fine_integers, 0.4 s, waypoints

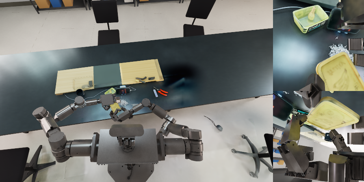R 354 114 108, 78 52 -35, 46 -85 -24, 67, tips -58 -53 144, -80 -135 144, -50 -143 139, -5 -90 64. L 424 164 110, 7 7 -99, 63 -78 -1, 64, tips -57 75 134, -75 157 130, -43 162 129, -11 105 33. Camera -94 -28 1317, 47 -3 -88, -2 -100 2
35388,11419,10768,-22225,-3738,-14278,6718,-5839,-5274,14448,-8005,-13505,14439,-4992,-14263,13882,-545,-9005,6438,42361,16394,11038,-29215,-10371,-1435,6421,-5701,7465,13442,-7469,15710,12985,-4254,16188,12885,-1084,10454,3260

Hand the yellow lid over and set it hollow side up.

35388,11419,10768,-22226,-3738,-14277,6583,-5807,-5316,14420,-7995,-13489,14436,-4992,-14263,13882,-551,-8990,6387,42361,16394,11038,-29215,-10372,-1432,9558,-5871,6302,14100,-7880,16492,13030,-5812,19300,12844,-1097,10455,3220
